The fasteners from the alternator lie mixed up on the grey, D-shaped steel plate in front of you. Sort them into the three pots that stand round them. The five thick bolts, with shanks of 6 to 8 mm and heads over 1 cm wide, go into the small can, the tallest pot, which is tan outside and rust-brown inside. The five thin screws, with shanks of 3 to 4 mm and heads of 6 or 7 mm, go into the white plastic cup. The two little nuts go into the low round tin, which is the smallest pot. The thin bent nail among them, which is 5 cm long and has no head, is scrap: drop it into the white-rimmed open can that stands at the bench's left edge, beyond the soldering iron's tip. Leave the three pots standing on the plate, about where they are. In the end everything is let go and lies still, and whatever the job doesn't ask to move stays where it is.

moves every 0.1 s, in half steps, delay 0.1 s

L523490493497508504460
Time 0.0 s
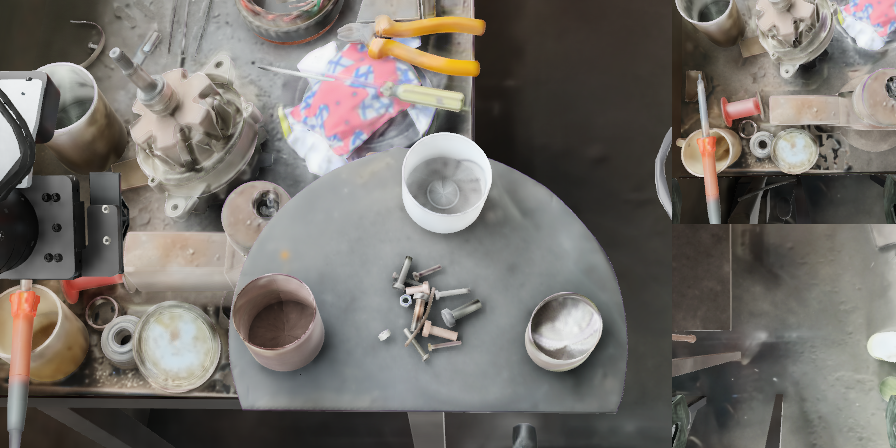C565 R569656316503588547600499494099 L429651321502588548600501495098

L547480484493516507460
L590474476494530513460
L619470472500536516465
L636480468504538515476
L636484468506534513493
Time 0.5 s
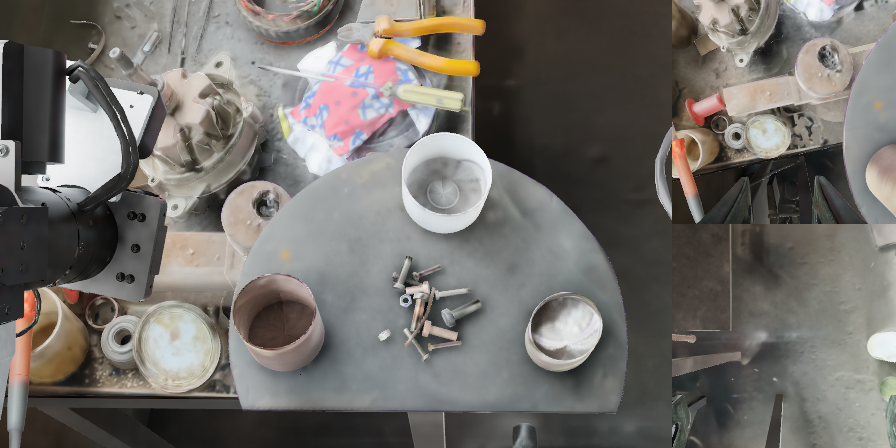C565 R569656316503588547600499494099 L455649314509591541593507464025

L632496468503532510500
L631502470499532508500
L633518472493532507500
L635526472489534509500
L618538478484538512500
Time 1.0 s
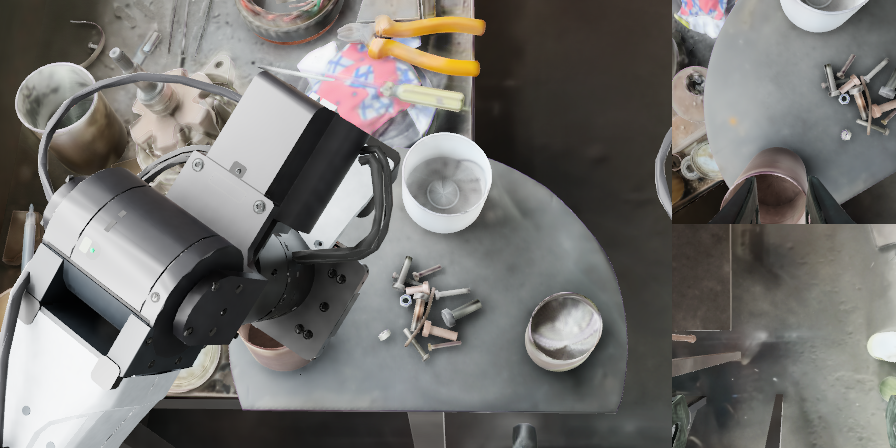C565 R569656316503588547600499494099 L485654307513594531576510436025

L603546482482540514500
L574550488482544516500
L558548490483550518500
L535538495486548514500
L525530495490546511500
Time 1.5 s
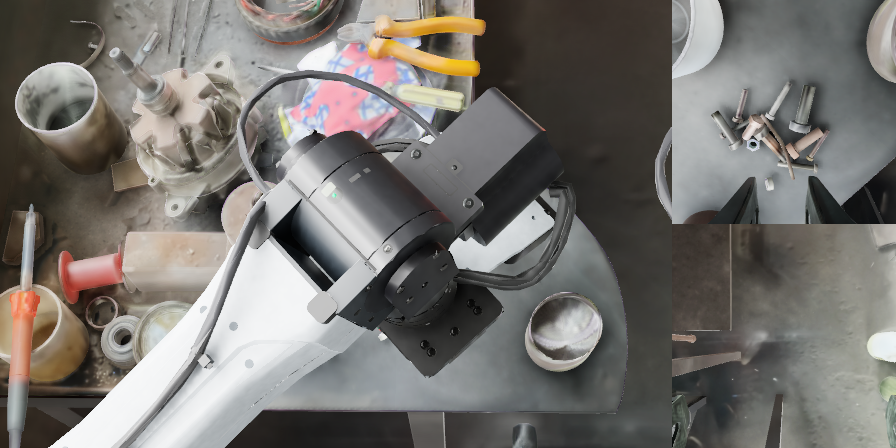C565 R569656316503588547600499494099 L498665306506598516558510419025

L515516496493534505500
L510512497494524503500
L508510497496516501500
L506506497496510501500
L505502497498506500500
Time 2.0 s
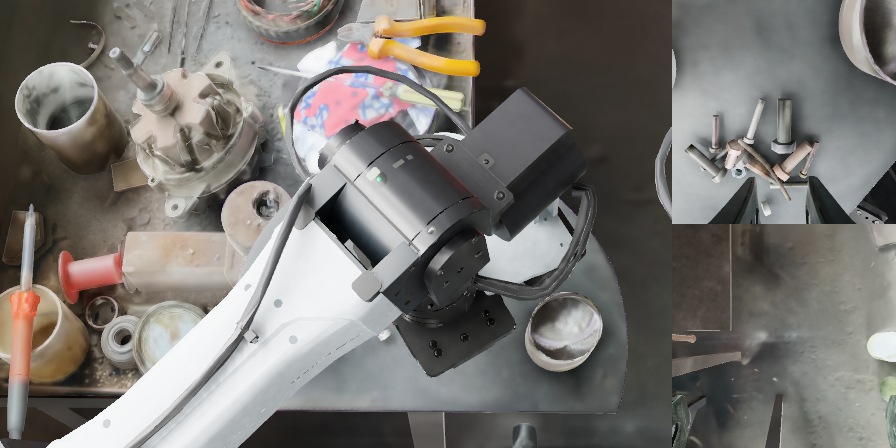C565 R569656316503588547600499494099 L499667306505599513546509411025

L504502499
L504502499
L504502499
L504502499
L504502499
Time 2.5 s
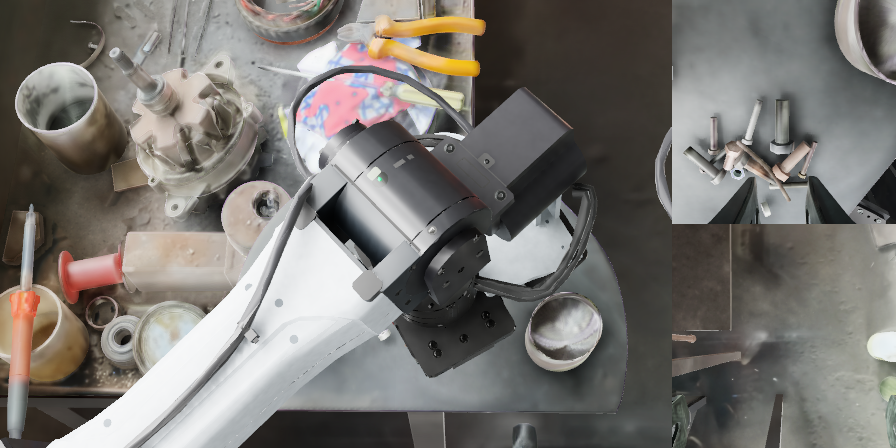C565 R569656316503588547600499494099 L499668306505599512544509411025

hold
hold
hold
L506504501498500502500
L508508503
L512510504497500504500
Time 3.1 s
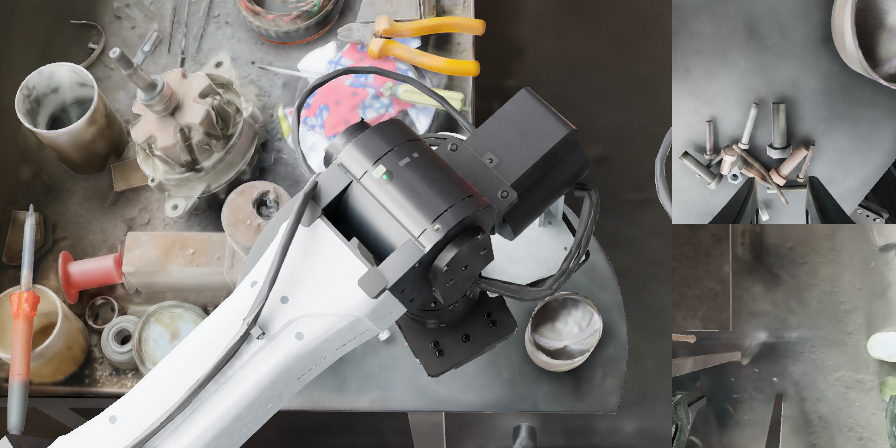C565 R569656316503588547600499494099 L500669306504599510544507411025

L512506504
L514506504500500502500
L511506506
L513506506500498502500
L513504506
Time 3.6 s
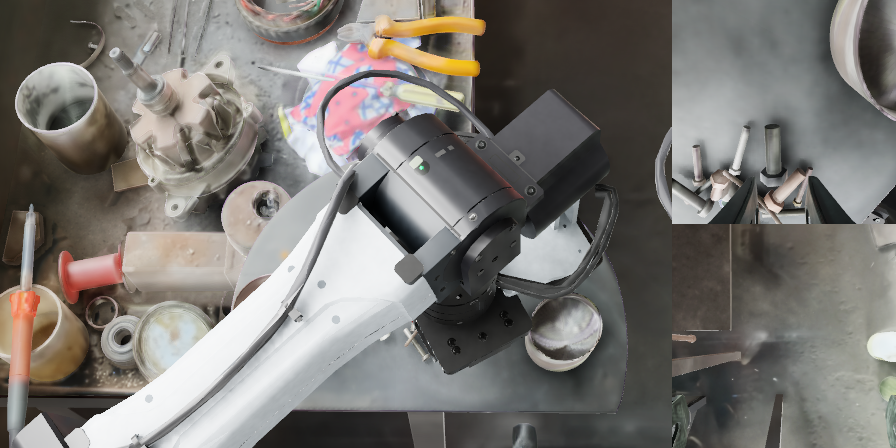C565 R569656316503588547600499494099 L502672307502600508543507410025

L511506506500498502500
L507508505499498504500
L505508505
L505510505499498504500
L503508505
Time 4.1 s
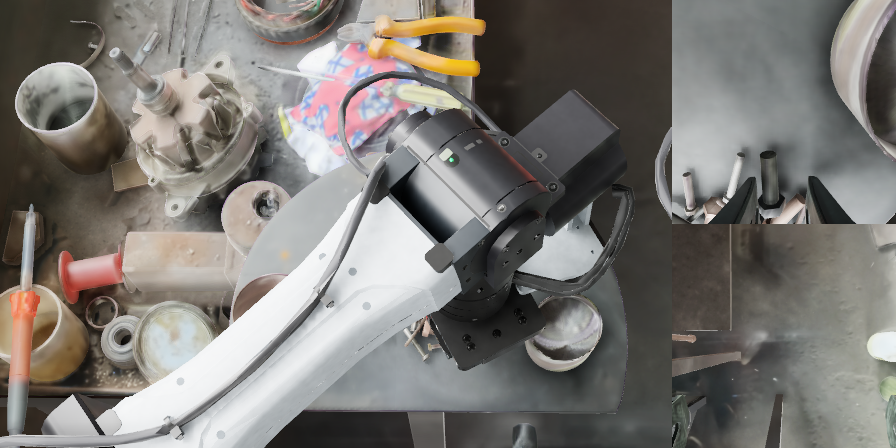C565 R569656316503588547600499494099 L504675308500600506542506410025

L503510505497498504500
L503510505
L503508505499498504500
L503508505
L500500500500500500500
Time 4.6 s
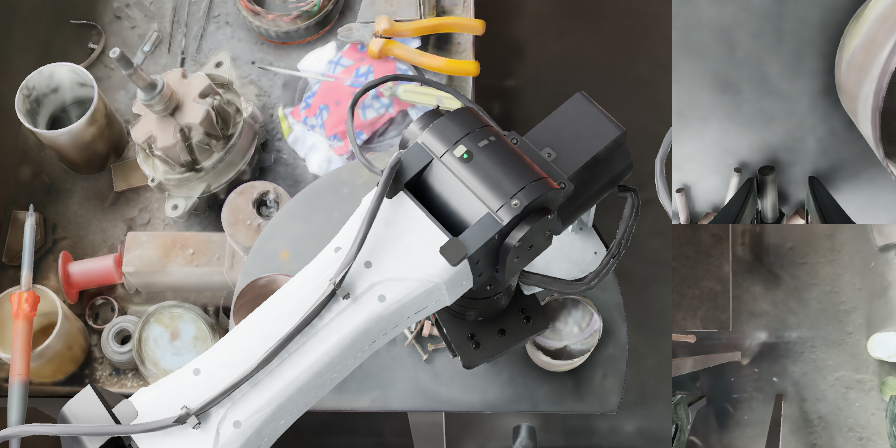C565 R569656316503588547600499494099 L504676308498600505542505409025

hold
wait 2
L500500500500500500495
L500500500500500500495
L500500500500500500494
L500500500500500500494
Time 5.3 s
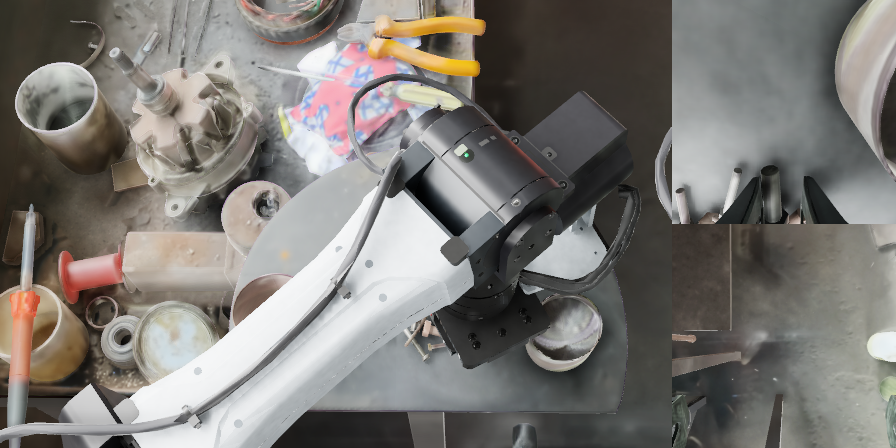C565 R569656316503588547600499494099 L504676308498600505542505409019

L500500500500500500494
L500500500500500500494
L500500500500500500495
L500500500500500500495
L500500500500500500495
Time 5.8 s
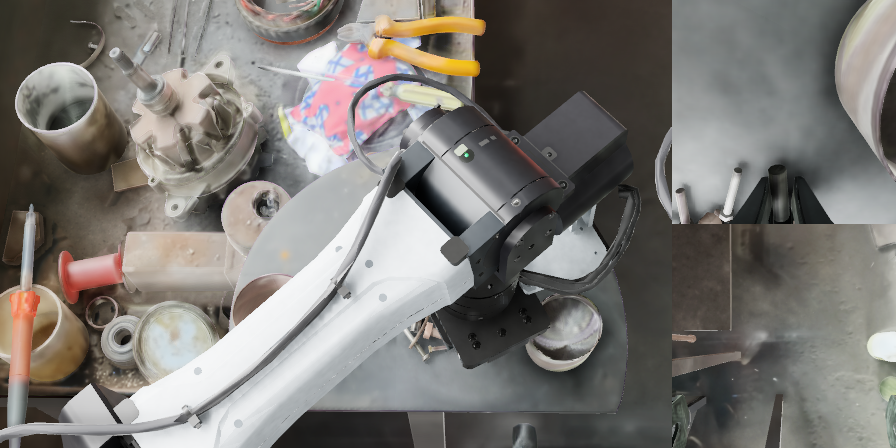C565 R569656316503588547600499494099 L504676308498600505542505409012

L500500500500500500495
L498488500503500496507
L496476497505500493500
L493454495510500487500
L487434490515500482500
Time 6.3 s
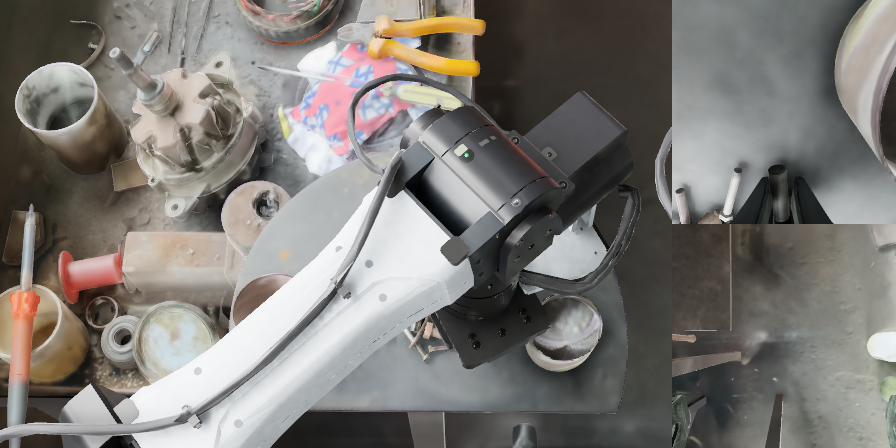C565 R569656316503588547600499494099 L504676308499600505542506409012

L489436492515500482500
L491446493512500486500
L494464497507500491500
L496474497505500493500
L496476497505500493500
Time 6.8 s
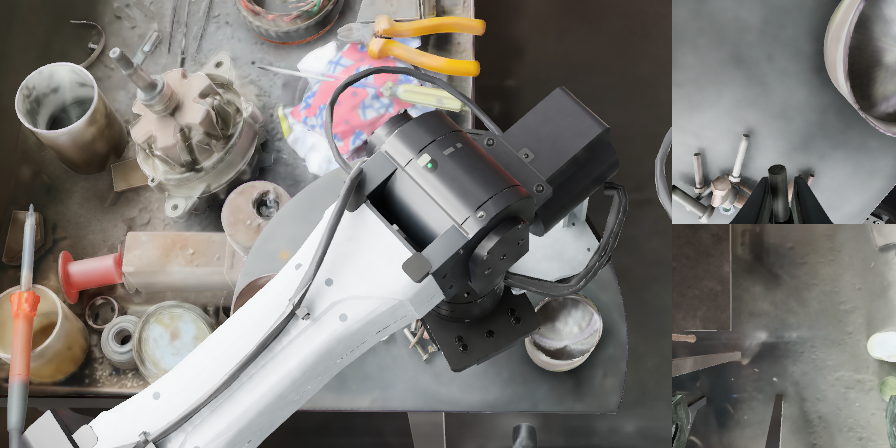C565 R569656316503588547600499494099 L503671307503600509542507410012

L496476497505500495500
L496476497505500495500
L496480499505500495500
L498490500
hold
hold
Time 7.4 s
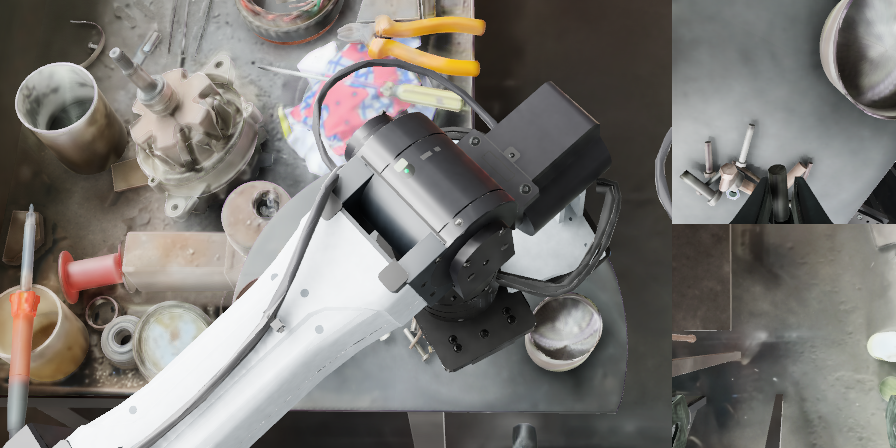C565 R569656316503588547600499494099 L503668307507599512542508410012

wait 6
L484490500502500498500
L468478498506500497500
L440454494515500492500
L414434494522498487500
L400428496526498485500
L397430498528498488500
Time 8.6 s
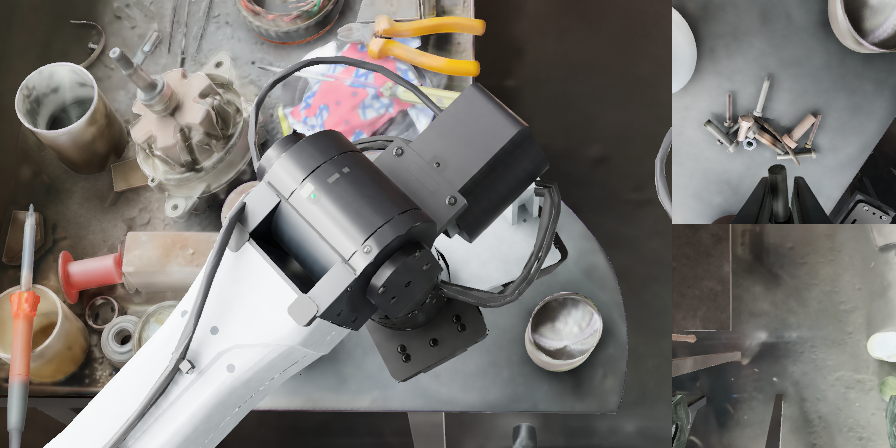C565 R569656316503588547600499494099 L492658305514597520544512411012

L403456503525500495500
L408476506520500503500
L426492508513502506500
L450520513502502512500
L466542513492504515500
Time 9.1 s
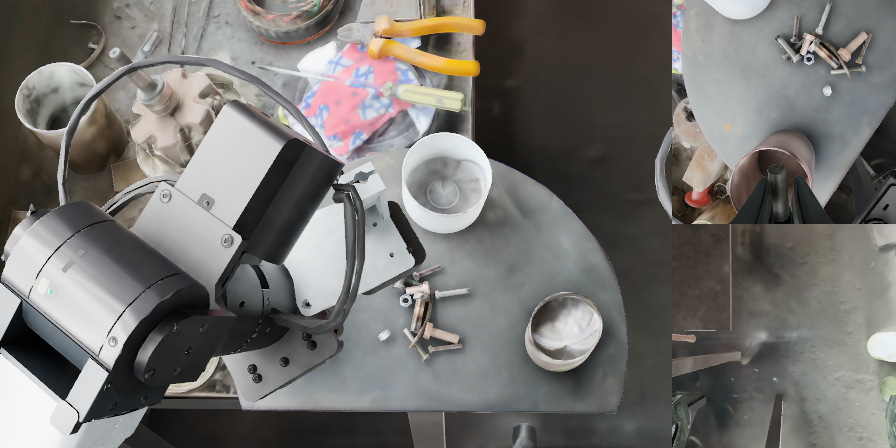C565 R569656316503588547600499494099 L474650304517593533546522414012

L476552515488502516500
L484542514490502513500
L492538513490500511500
L496536516491500509500
L496538516489498509500
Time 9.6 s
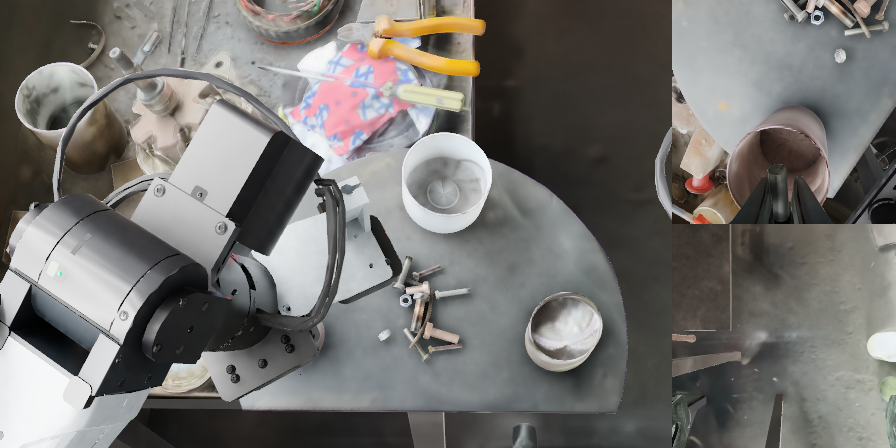C565 R569656316503588547600499494099 L471657304510596526542519412012

L496536516489498509500
L498532514491498507500
L498532514491498507500
L498532512491498507500
L498532514491498507500
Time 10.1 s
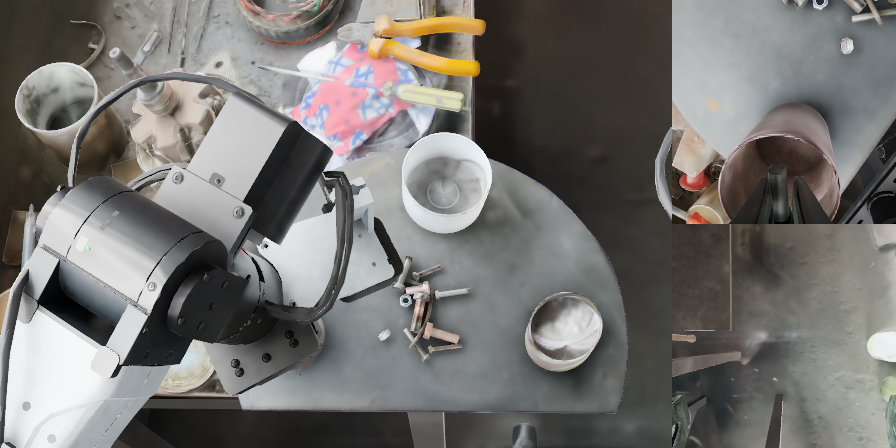C565 R569656316503588547600499494099 L470660305507597522542517411012

L498526512493498505514
L500522512495498503505
L501518510
L501518510
L499516510
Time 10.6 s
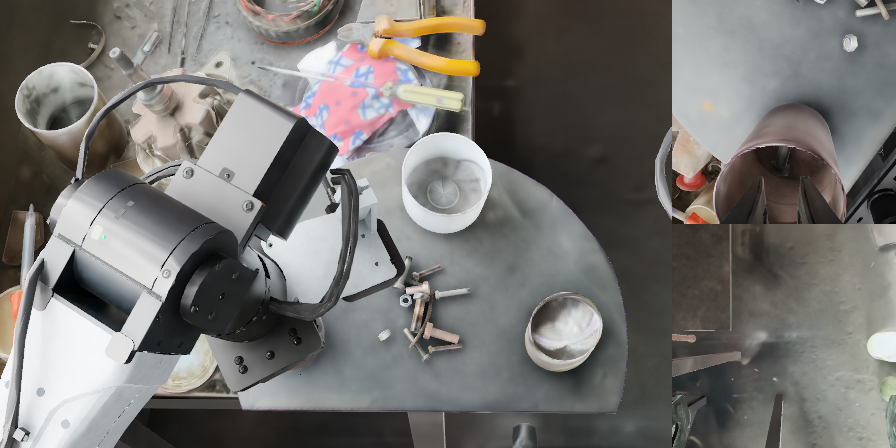C565 R569656316503588547600499494099 L470661305506598521542516411018

L501516510
L499514508
L499510504
L500504502
hold
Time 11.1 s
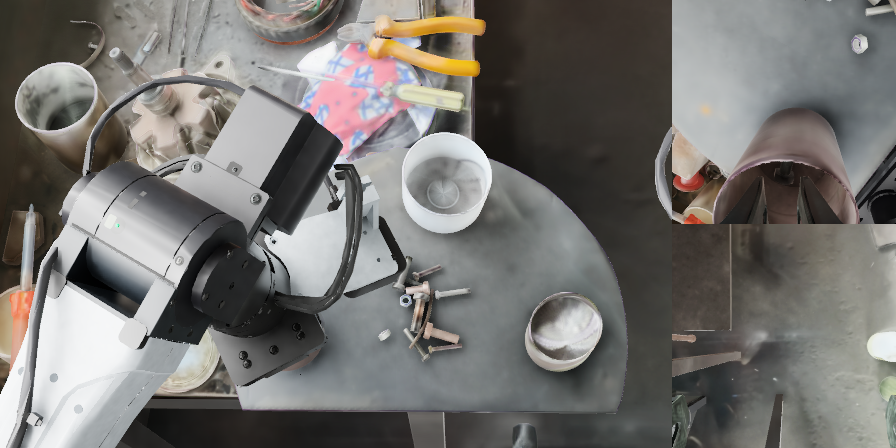C565 R569656316503588547600499494099 L470663306505598519542515411018

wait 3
L500488498504502499500
L500478498508506497500
L501452492519510493500
L504424488530516488500
L540416491530518484500
L577422496524520485500
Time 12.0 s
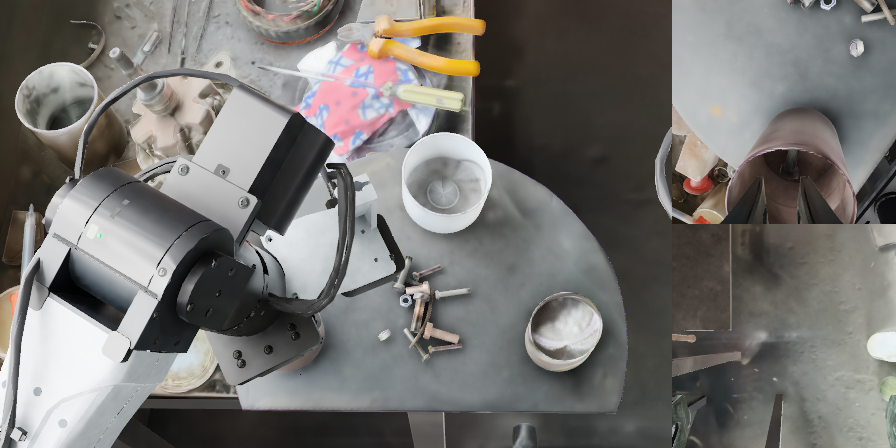C565 R569657316503588547600499494099 L471657306510596528538522410018

L608476507505520497500
L620526521487514508500
L608560523478512515500
L590566518477510517500
L563552509482512514500
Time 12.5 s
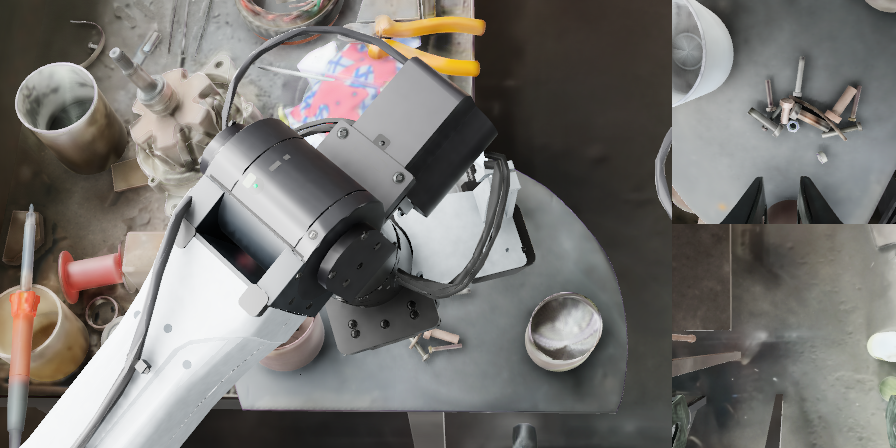C565 R569657316503588547600499494099 L494663311508598519523517404018

L548542503486514512500
L531530496489514509500
L521524493491516507500
L514512490493512505500
L510508487494510503500
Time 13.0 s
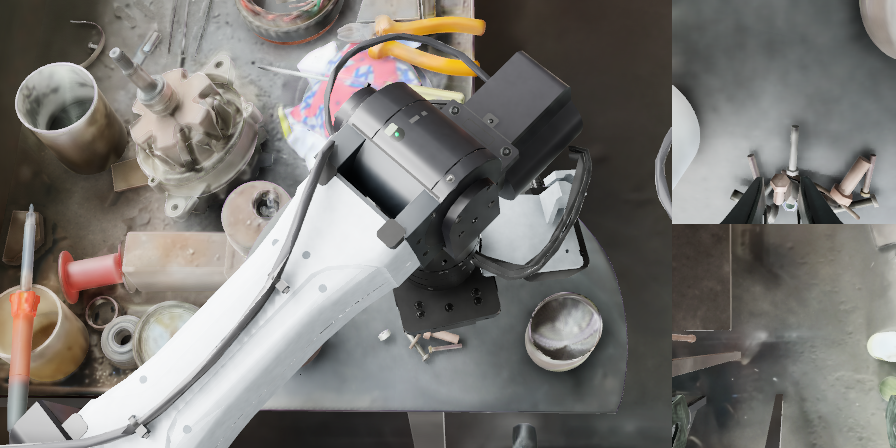C565 R569657316503588547600499494099 L500672314501599512516511402018

L510502487496508501500
L510498487496506499500
L508498487496506499500
L508498487496504499500
L508496487
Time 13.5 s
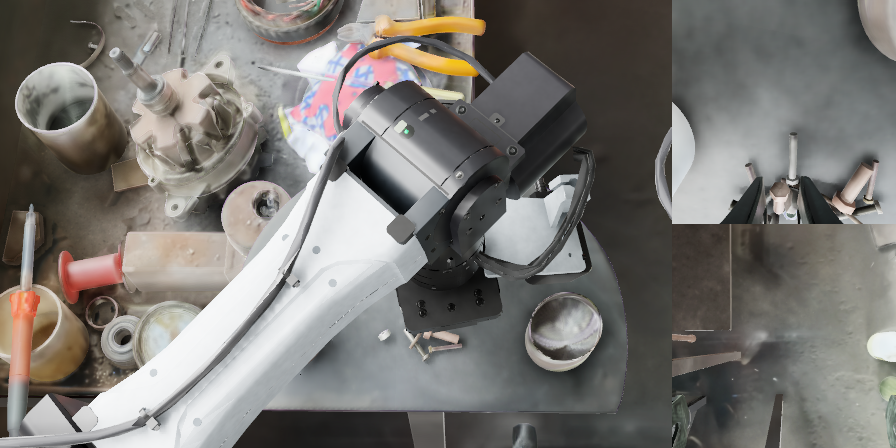C565 R569657316503588547600499494099 L500672314500599511515511402018

L508496487
L509496491
L507494495
L502496498
hold
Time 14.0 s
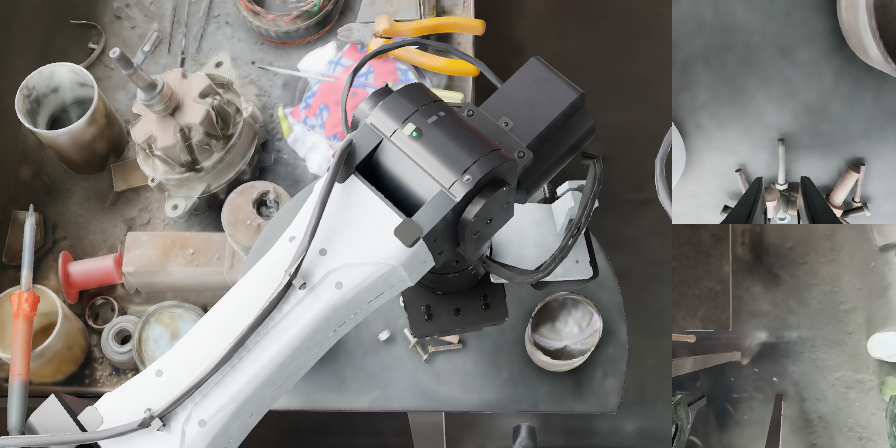C565 R569657316503588547600499494099 L501672313501600510513509401018

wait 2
L500506502500500502500
L499512504497500504500
L501516504497498506500
L501520506497498508500
L499514504499498506500
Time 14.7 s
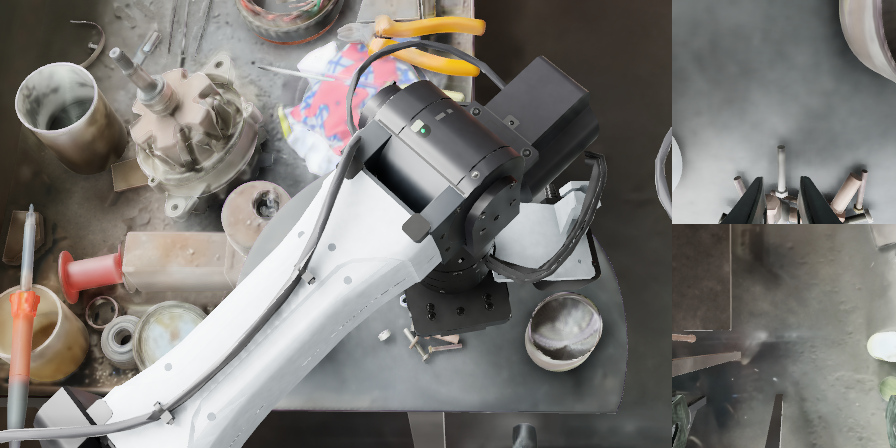C565 R569657316503588547600499494099 L502674313499600508513508401018

L499512504499498506500
L499512506
L499514506499498506500
L497514506499498506500
L497512506
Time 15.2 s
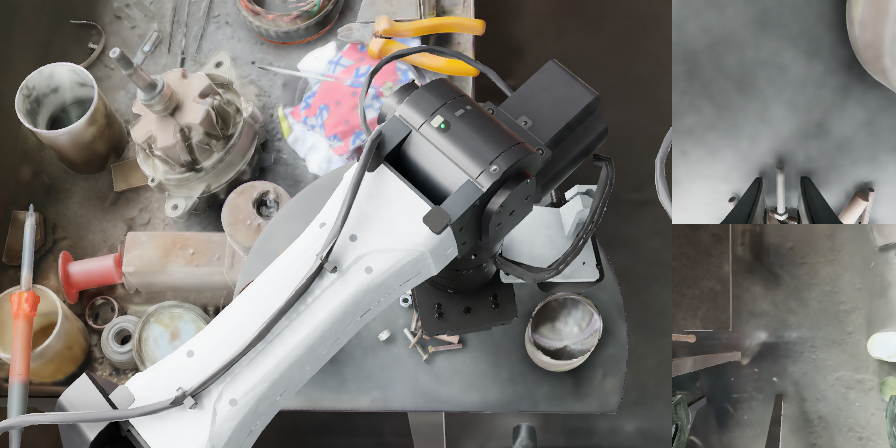C565 R569657316503588547600499494099 L502676313497600506513506401018

L497514506499498506500
L500500500500500500500
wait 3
L500500500500500500495
L500500500500500500495
L500500500500500500494
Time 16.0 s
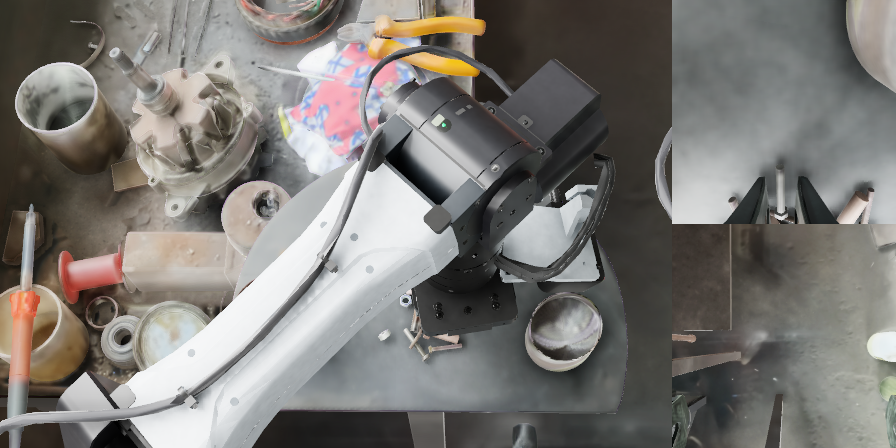C565 R569657316503588547600499494099 L502676313497600506513506401012

L500500500500500500495
L498500500500500500495
L500500500500500500495
hold
hold
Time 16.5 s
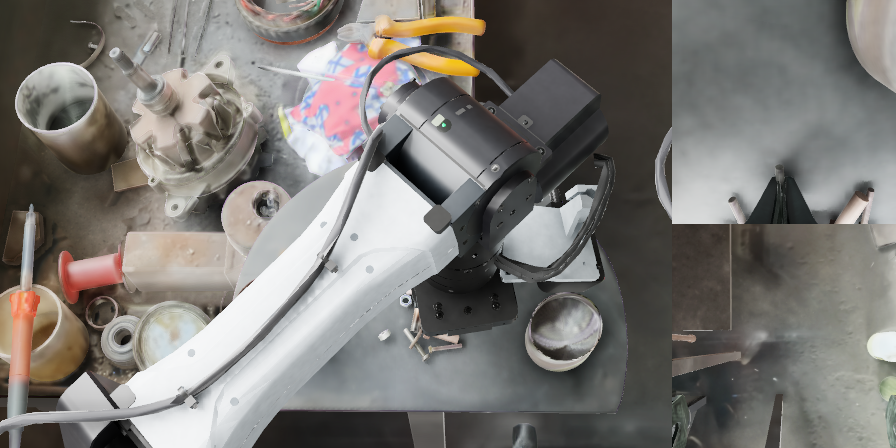C565 R569657316503588547600499494099 L502676313497600506513506401003

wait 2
L498488498503500496507
L496476497505500495500
L491456493510500489500
L489434490517500482500
L489438490514500484500
L491450493512500487500
L495470495507500493500
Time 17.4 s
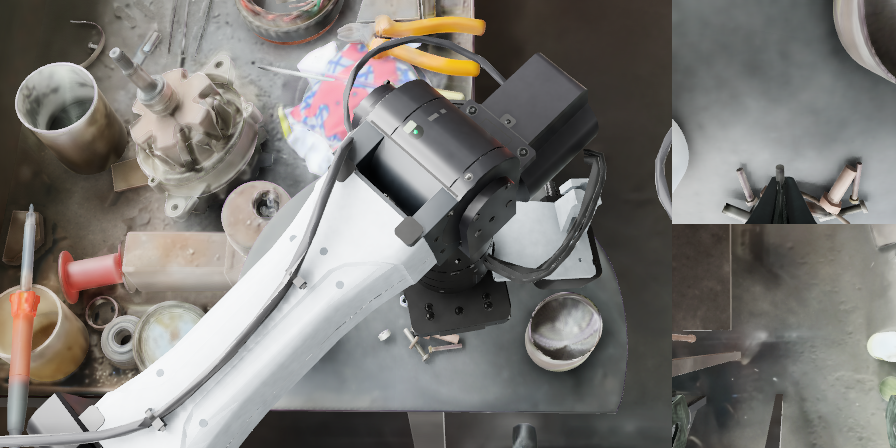C565 R569657316503588547600499494099 L502670313503599511513510401003

L495482495505500497500
L495482495505500497500
L495482495505500497500
L494482497505500495500
L494484497505500497500
L496490497
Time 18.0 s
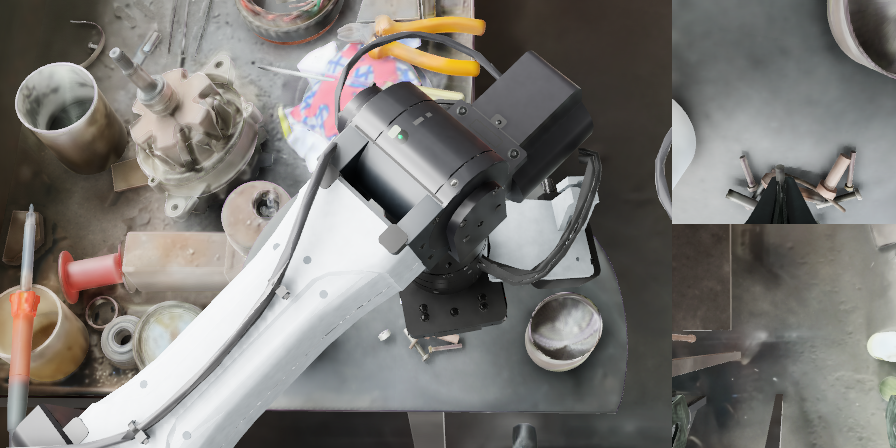C565 R569657316503588547600499494099 L501668312504599512513512402003

hold
hold
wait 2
L499480510507500493500
L498458518516500488500
L494422542527500479500
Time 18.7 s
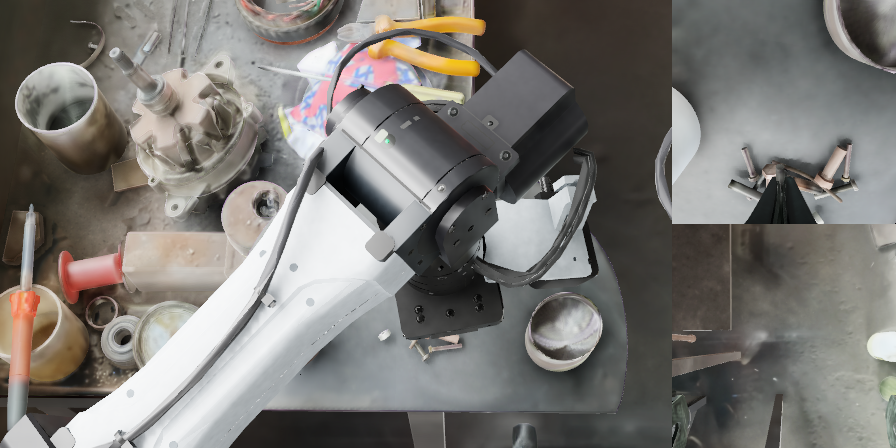C565 R569657316503588547600499494099 L501666312506599514513513402003

L491396565536500473500
L488420585531498480500
L491460596521498491500
L499496583510502499500
L509548570494502511500
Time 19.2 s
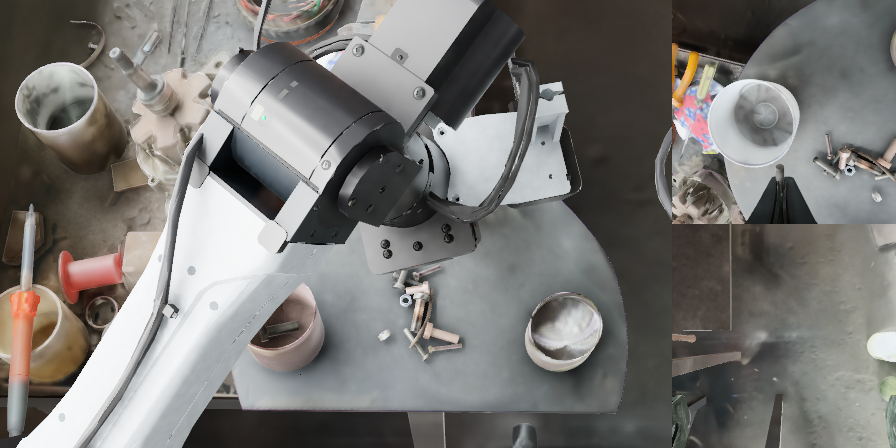C565 R569657316503588547600499494099 L500649324521592533518530406003

L513572552488502516500
L510576542486500516500
L506560533488500513500
L502554529488498511500
L500552526489498509500
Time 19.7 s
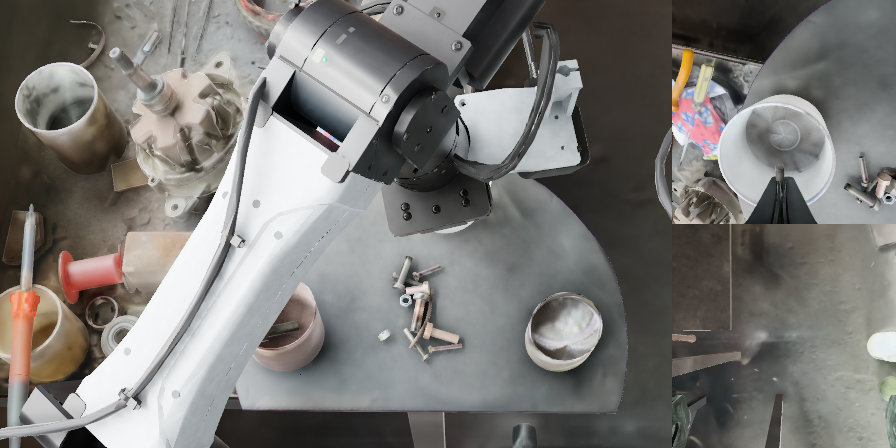C565 R569657316503588547600499494099 L502658330514595527515525404003

L500550526491498509500
L501548524491498509500
L501550522491498509500
L499546522491498509500
L499544520491498509500
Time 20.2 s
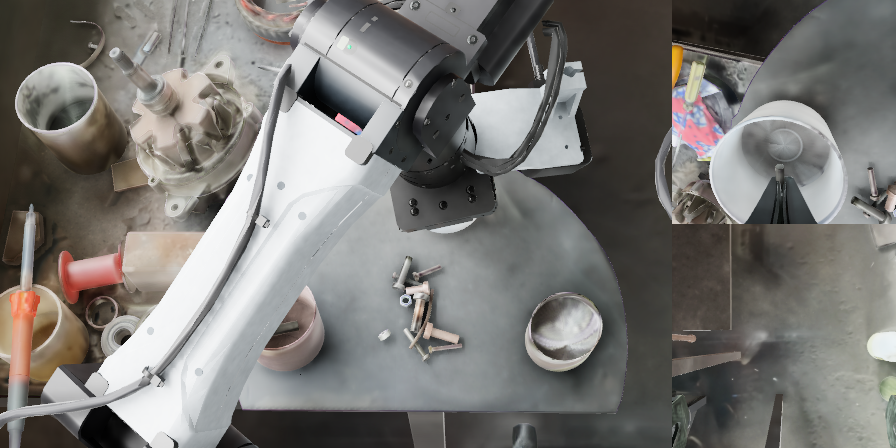C565 R569657316503588547600499494099 L503662331512596524514523404003

L499546522491498509500
L499546522491498509500
L497540520493498507500
L496534518493498505514
L496530516495498505507
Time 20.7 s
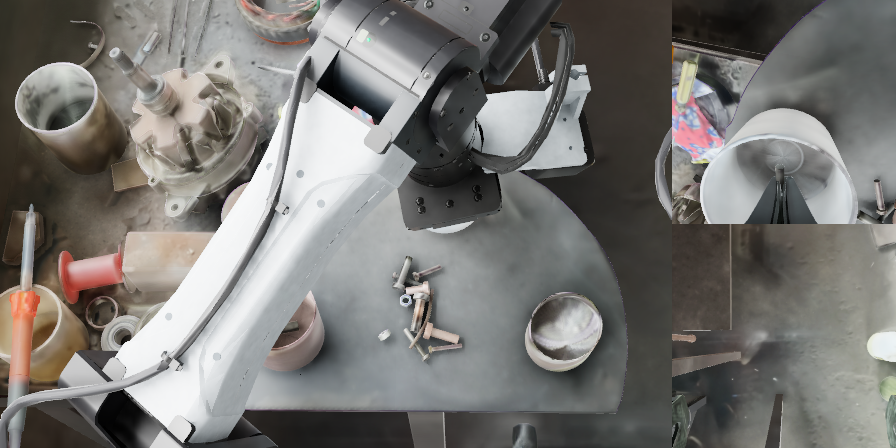C565 R569657316503588547600499494099 L503664332510597522514521403008

L496530516495498505500
L496530516495498505500
L496530516495498505500
L496528514495500505500
L499522508495500503500
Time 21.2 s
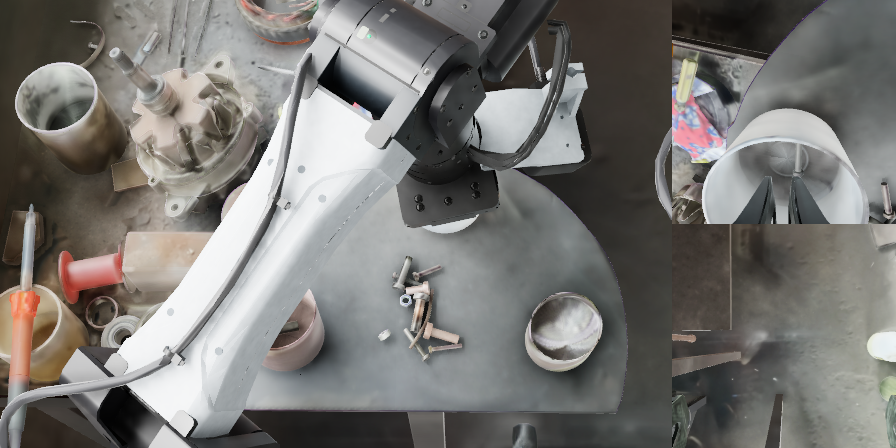C565 R569657316503588547600499494099 L502666334509597521514520403010

L499512504
hold
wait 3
L500488498503494496500
L501478496505488493500
L497450492510478485500
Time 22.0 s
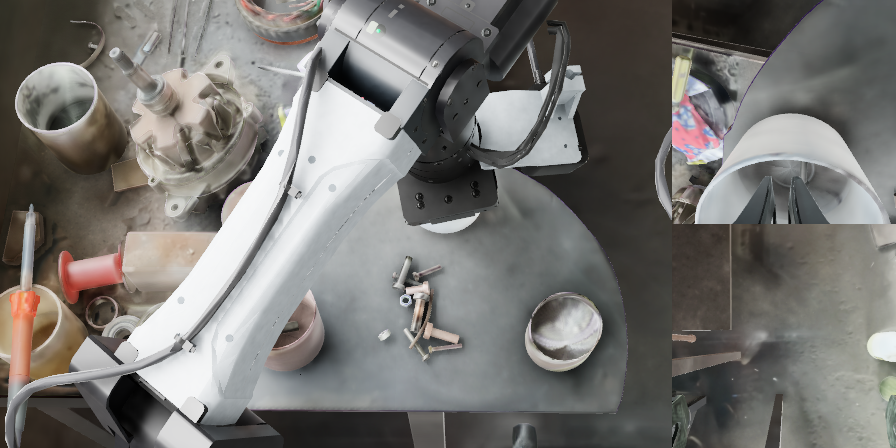C565 R569657316503588547600499494099 L502668334508598520515519403010

L496422487515470478500
L482398455518466472500
L468382425520462470500
L449426388505460480508
L443484369489460492508
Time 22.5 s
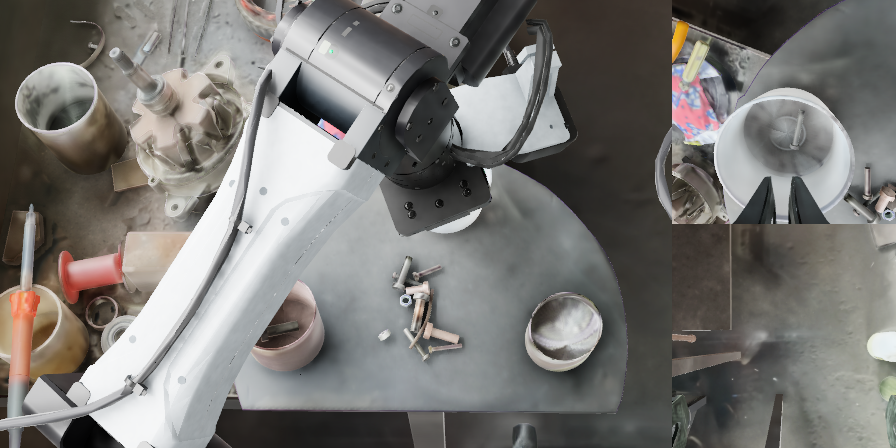C565 R569657316503588547600499494099 L497656326514595528535522409013

L450538380477460503505
L458556397475458507500
L466552423479458507500
L474540440483458506500
L483526459488462502500
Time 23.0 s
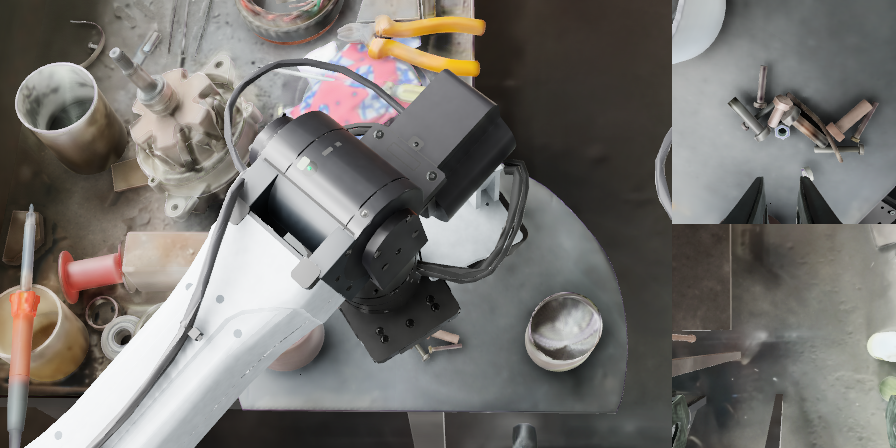C565 R569657316503588547600499494099 L489669308500599512553510416017

L492518473492466503500
L497508479494476501500
L498504484496484501500
L500502484496490501500
L500502486496494501500
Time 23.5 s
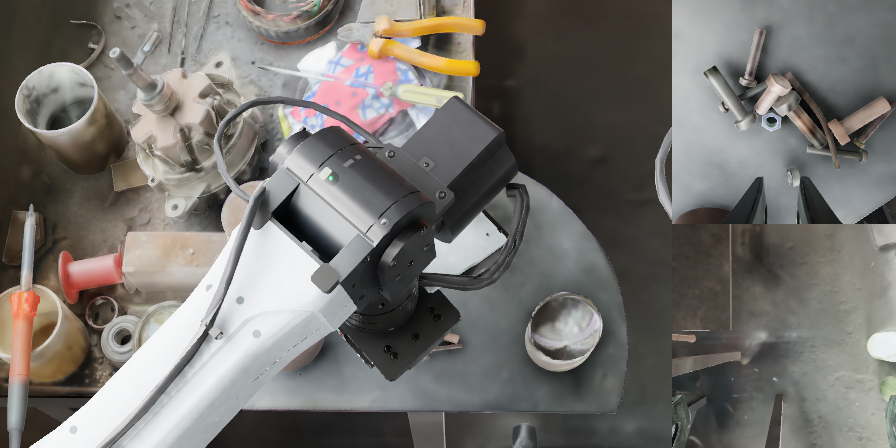C565 R569657316503588547600499494099 L487673306497600508565508424017

L502500486
L502500486
L502500488
L502500488
L501500490
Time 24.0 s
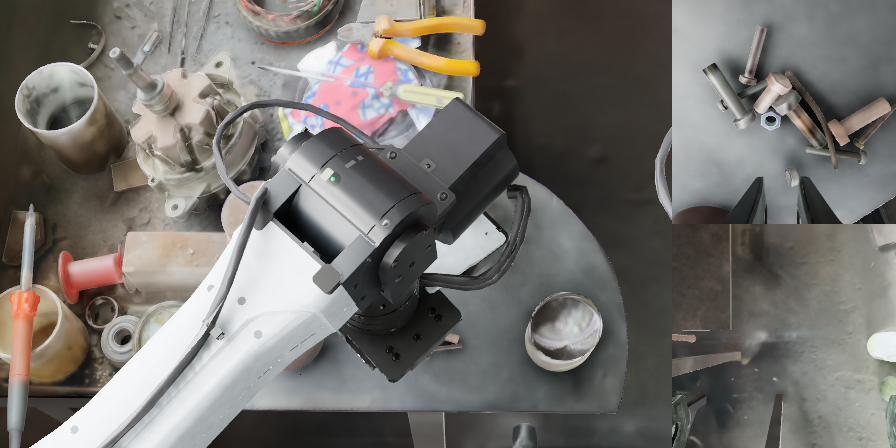C565 R569657316503588547600499494099 L487673305497600508566508425017

L501500494
L501500496
hold
hold
hold
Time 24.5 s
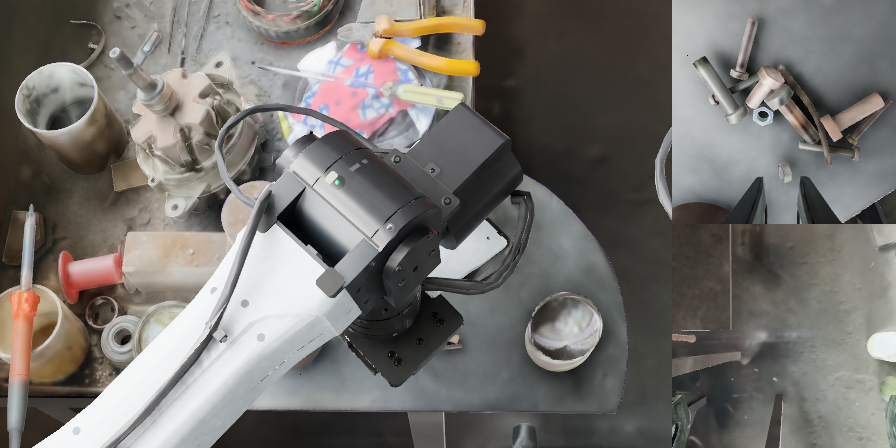C565 R569657316503588547600499494099 L488673304496600507566508425017

hold
L500506500500502502500
L502510502497502504500
L501516504495502505500
L501512504495500505500
L501512504495500505500
L503512506
L503508506500502502500
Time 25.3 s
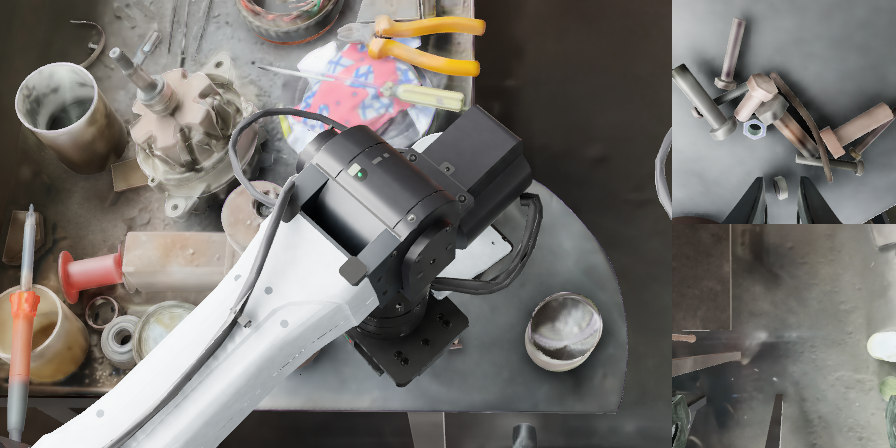C565 R569657316503588547600499494099 L488676305492600503566507425017

L501506506500502502500
L500500500500500500500
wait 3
L502500502500500500495
L500500500500500500495
L502500502500500500494
L500500502500500500495
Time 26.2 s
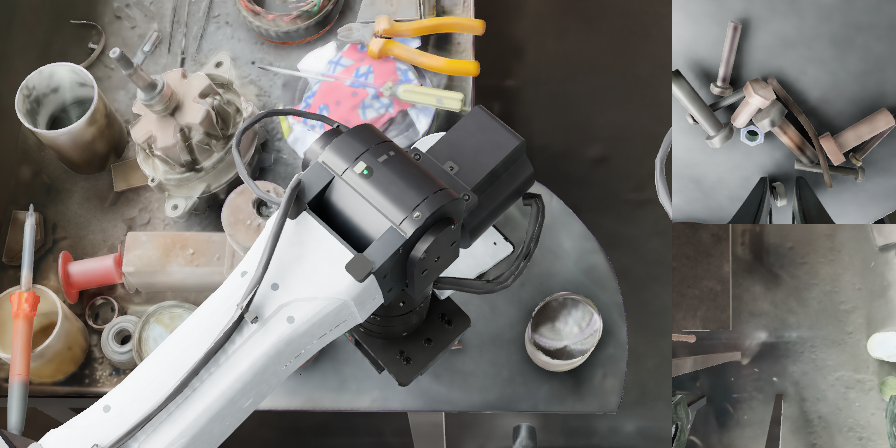C565 R569657316503588547600499494099 L488676305492600503566507425012

L500500502500500500495
L500500502502500500495
L500500502502500500495
L498500502500500500495
L498500500500500500495
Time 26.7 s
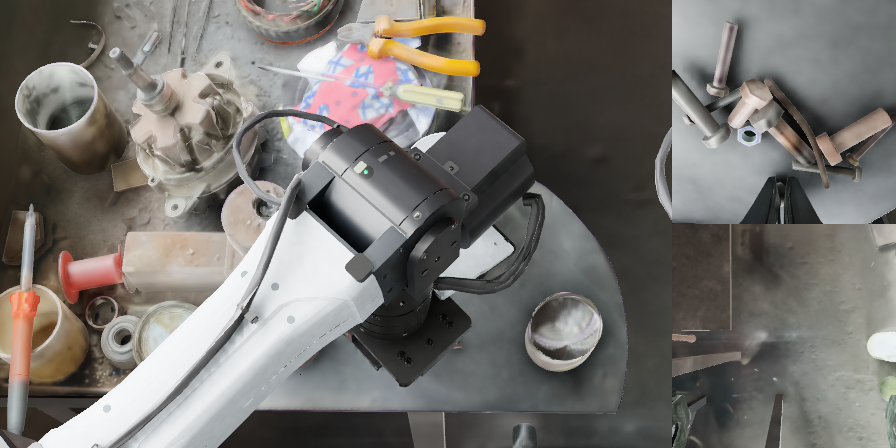C565 R569657316503588547600499494099 L488676304493600502566507425006

L496488497505500497507
L494476497507500493500
L489454490514500488500
L486432488521500481500
L489436490519500480500
L493452493514500486500
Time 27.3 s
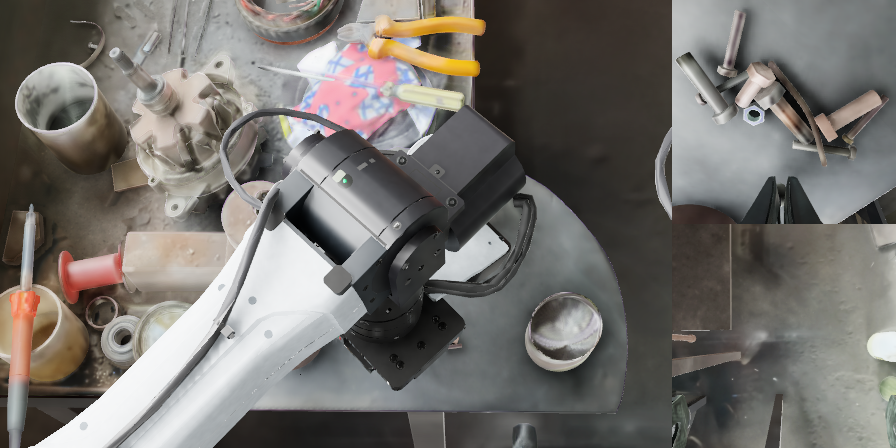C565 R569657316503588547600499494099 L487671303498600508566507425006

L496472497509500491500
L498480500507500495500
L498480500507500495500
L498480500507500495500
L498480500507500495500
L498482500507500495500
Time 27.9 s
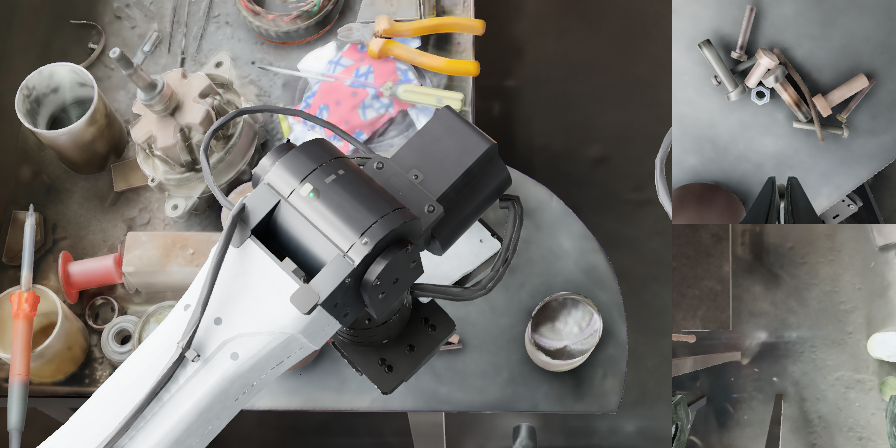C565 R569657316503588547600499494099 L487669303501599510566507425006

L498488500
L500496500
hold
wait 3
L520496499503500496500
L541490498505500493500
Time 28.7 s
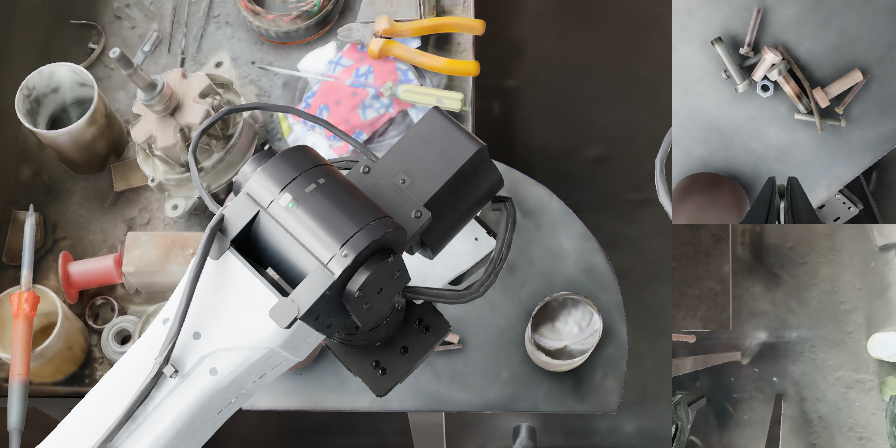C565 R569657316503588547600499494099 L488666302503599513566508425006

L565486499506500489500
L580488503504498488500
L586496506501496490500
L588500506501496490500
L590500506501496490500
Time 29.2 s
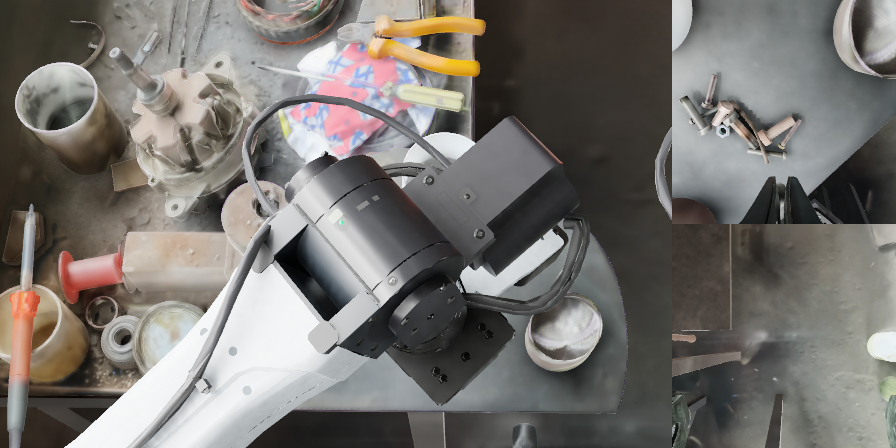C565 R569657316503588547600499494099 L501662301511598517565506424006

L590498506502496488500
L586512508499496492500
L576522508499496496500
L565528509
L547526509
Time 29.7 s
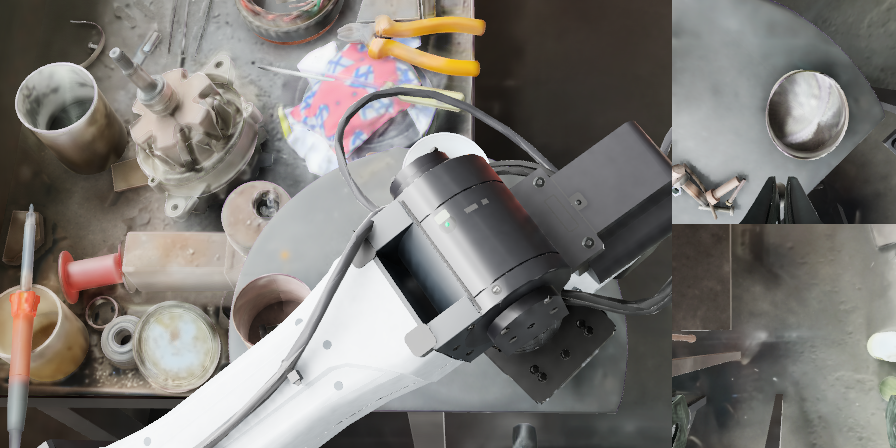C565 R569657316503588547600499494099 L516661301517597518566503425006

L533532511495496503500
L523534511495498505500
L521540511495498507500
L519540511493500507500
L517538508493500507500
